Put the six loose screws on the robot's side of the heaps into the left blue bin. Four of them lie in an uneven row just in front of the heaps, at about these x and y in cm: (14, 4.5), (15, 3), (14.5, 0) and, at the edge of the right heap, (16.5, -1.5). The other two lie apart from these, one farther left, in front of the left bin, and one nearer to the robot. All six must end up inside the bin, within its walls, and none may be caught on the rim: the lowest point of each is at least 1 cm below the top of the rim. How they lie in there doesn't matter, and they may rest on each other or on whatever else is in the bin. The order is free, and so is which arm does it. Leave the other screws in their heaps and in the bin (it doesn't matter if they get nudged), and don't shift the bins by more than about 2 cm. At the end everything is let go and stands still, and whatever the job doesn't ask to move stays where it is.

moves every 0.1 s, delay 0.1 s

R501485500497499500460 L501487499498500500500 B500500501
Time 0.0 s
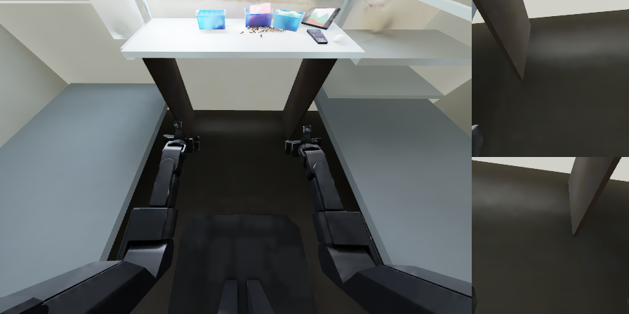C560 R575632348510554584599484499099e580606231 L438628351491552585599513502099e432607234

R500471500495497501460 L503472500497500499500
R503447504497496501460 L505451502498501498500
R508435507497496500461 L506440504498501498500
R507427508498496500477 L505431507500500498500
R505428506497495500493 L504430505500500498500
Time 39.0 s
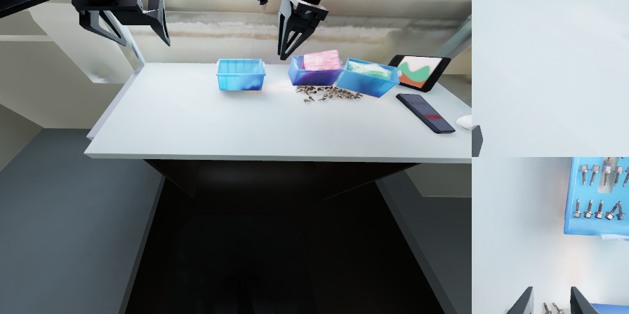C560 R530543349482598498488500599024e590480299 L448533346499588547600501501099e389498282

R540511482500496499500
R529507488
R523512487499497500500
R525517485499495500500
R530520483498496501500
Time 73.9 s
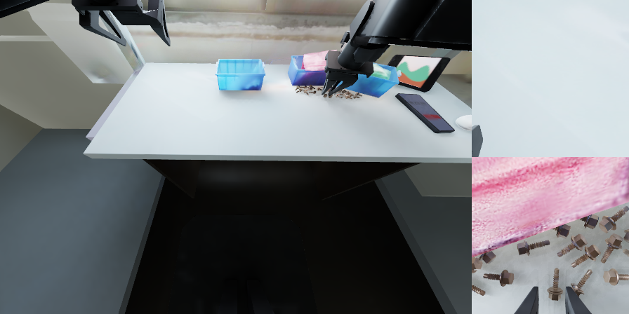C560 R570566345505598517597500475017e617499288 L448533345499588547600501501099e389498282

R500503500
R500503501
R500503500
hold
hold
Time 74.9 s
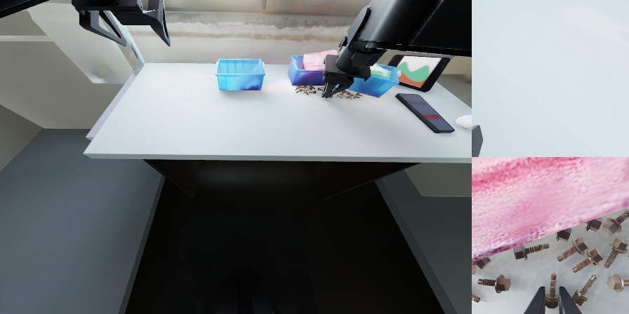C560 R570567345504598517597500475009e617500289 L448533345499588547600501501099e389498282

R499500501500500500492
hold
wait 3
R497485501
R495470502
R485456508502498499492
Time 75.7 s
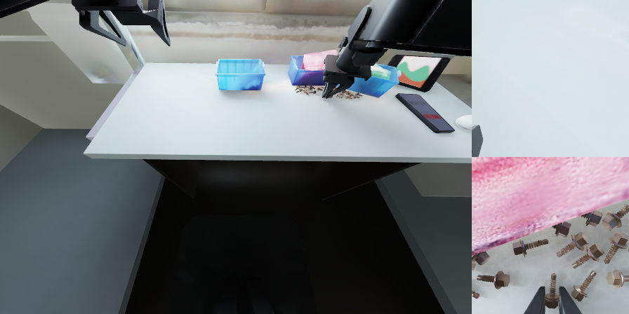C560 R570564344503599515597501474009e615497289 L448533345499588547600501501099e389498282

R476451511503496499492
R465460512502494499492
R463466514501494499492
R463476514500494499492
R465480514501495499492
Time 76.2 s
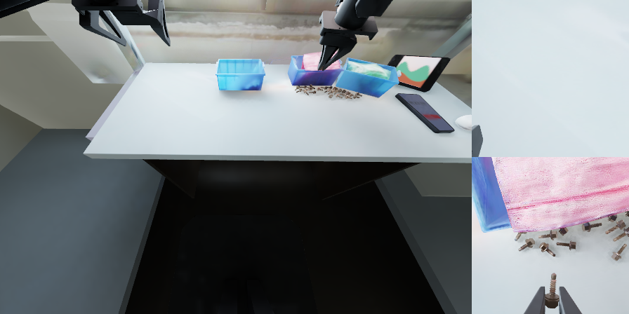C560 R554546349502599517599501484009e606487293 L448533345499588547600501501099e389498282

R471486511501496499492
R469488511501495499492
R466488512501495499492
R467489512501496499492
R467492512501496500492
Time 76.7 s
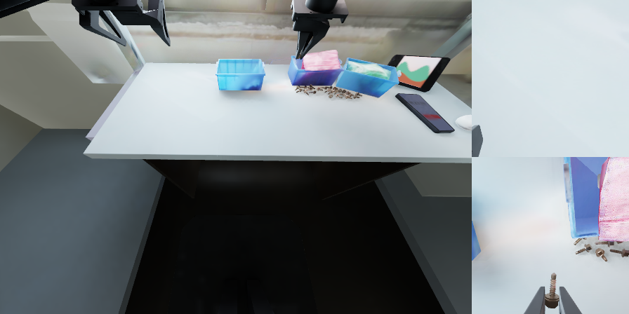C560 R538543354502599516600500492009e592483299 L448533345499588547600501501099e389498282

R466494513501496500492
R467496511501496500492
R465501510501495500492
R466507511500495500492
R468510510500496500492
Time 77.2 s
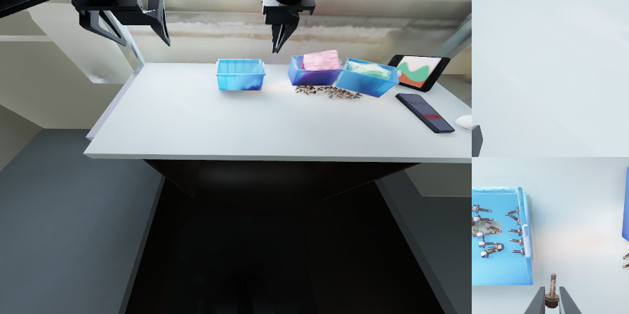C560 R523543359500599517600500500009e579484305 L448533345499588547600501501099e389498282

R469513510501496500492
R470517510501495500492
R473518509500496500492
R479519506500497500492
R487516505
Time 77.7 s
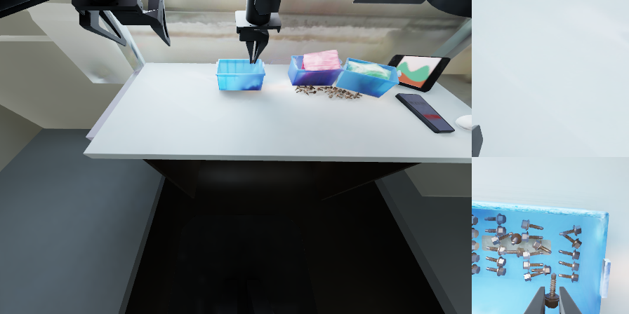C560 R510552363498599517600500507009e568490309 L448533345499588547600501501099e389498282

R490514504500498500492
R490512503
R492506502
R495506501
R496506502
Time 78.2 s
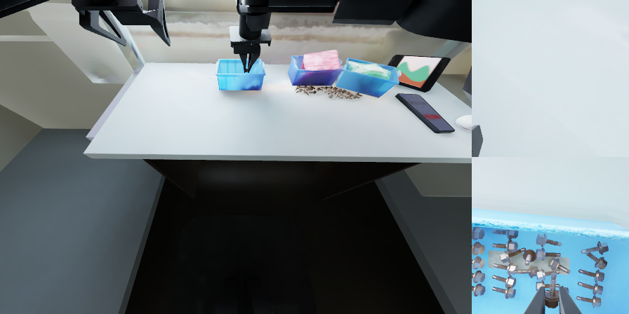C560 R508558364498599516600501508009e565494311 L448533345499588547600501501099e389498282

R496507501
R495507500
R495506500
R495505500
R495502500501499499515
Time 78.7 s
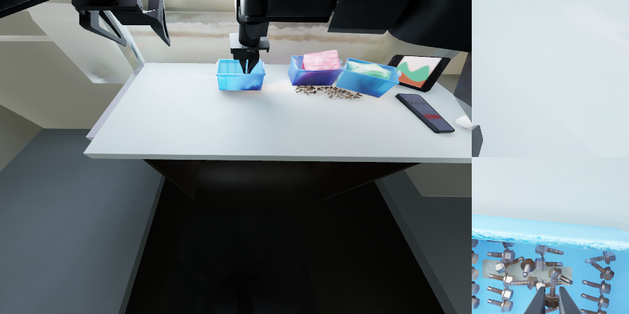C560 R507562364498599516600501508009e565496312 L448533345499588547600501501099e389498282

R496499501501499500515
R496497501501499500513
R497498501
R497498501
R497498501
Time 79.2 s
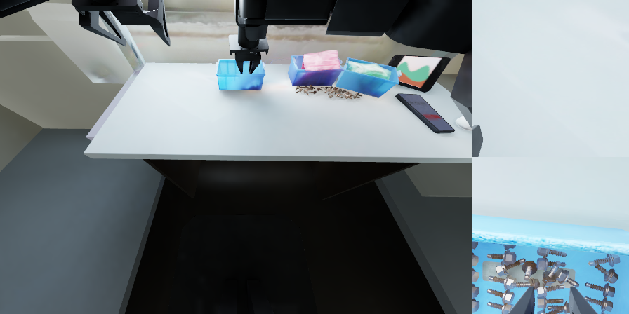C560 R507562364498599516600501509023e565496312 L448533345499588547600501501099e389498282

R498498500
R499498500
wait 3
R500481499
R500463498
R501445495506500500500
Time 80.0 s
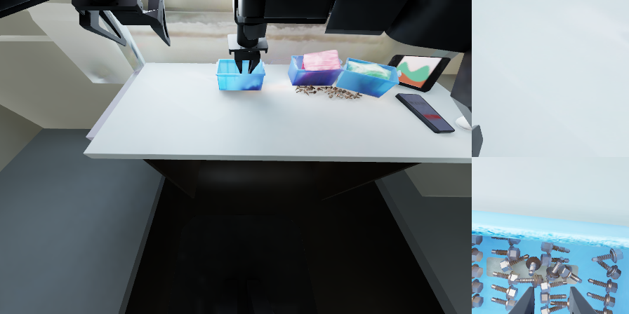C560 R507557363498599515600500509023e565493311 L448533345499588547600501501099e389498282

R502440490510500501500
R503456476509498501500
R510469472509499501500
R509486476505498501500
R504494482502497500500
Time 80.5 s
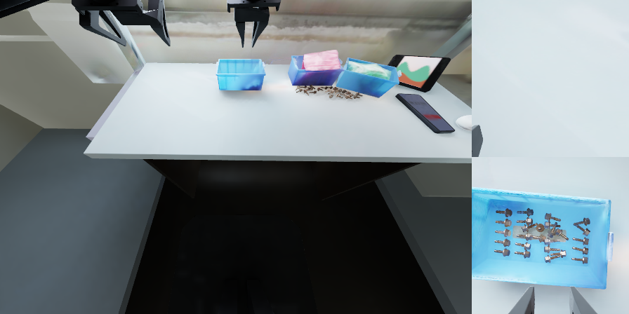C560 R507537356497595532600500509023e570482306 L448533345499588547600501501099e389498282

R504498488
R506497490501500500500
R507495491
R507496491501500501500
R506496495
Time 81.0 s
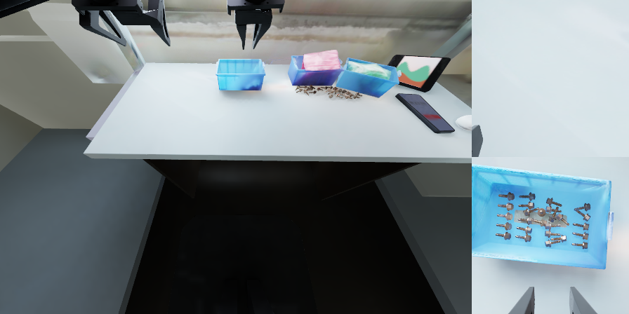C560 R507537352497594534600500510023e572482305 L448533345499588547600501501099e389498282

R505498497
R506498498
R505498498
R505498499
R506498499
R505498499
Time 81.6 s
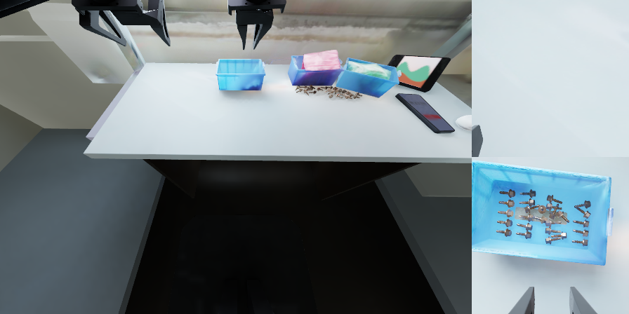C560 R508537351497594534600500510023e573482305 L448533345499588547600501501099e389498282

R502499499
hold
hold
hold
hold
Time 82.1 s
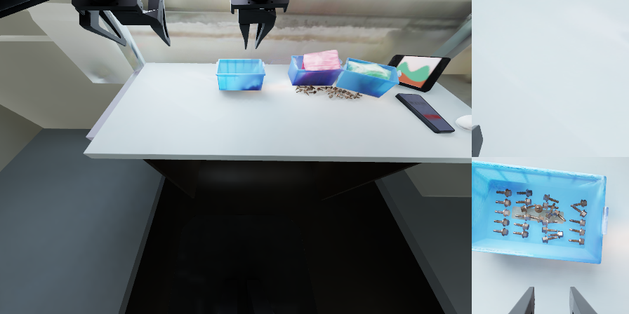C560 R508537351497594534600500510023e574481305 L448533345499588547600501501099e389498282

hold
hold
hold
hold
hold
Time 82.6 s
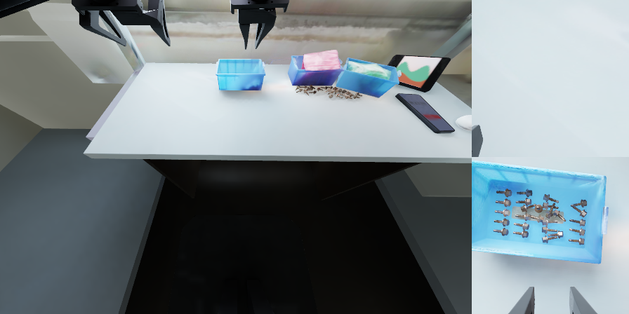C560 R508537351497594534600500510023e574481305 L448533345499588547600501501099e389498282

hold
hold
hold
hold
hold
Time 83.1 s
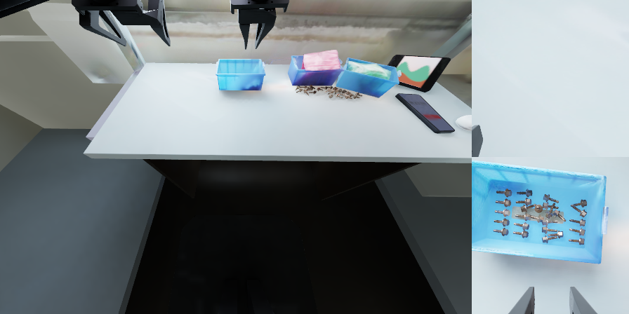C560 R508537351497594534600500510023e574481305 L448533345499588547600501501099e389498282

done
